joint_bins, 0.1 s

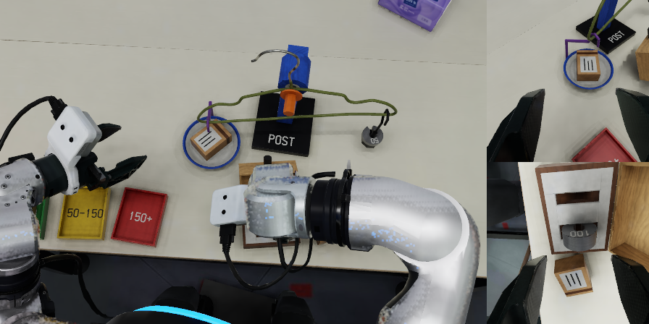R joints -104 -25 93 -13 57 73 36, 242 -24 76, 7 -12 -99, 96 27 3, 51. L joints -7 39 31 -42 0 71 -70, 267 214 147, 72 -47 -51, -54 -84 1, 57. Camera 82 -9 712, 34 10 -94, 27 -96 0

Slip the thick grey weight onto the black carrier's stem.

124 135 133 134 125 124 136 155 128 128 128 128 128 128 128 178
